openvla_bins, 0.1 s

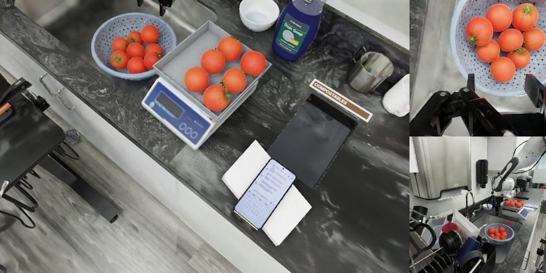R -145 -352 799, -12 40 91, -91 -40 5, 62. Camera 672, 6 -41 -91

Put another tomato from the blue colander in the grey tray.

124 124 138 127 130 131 180
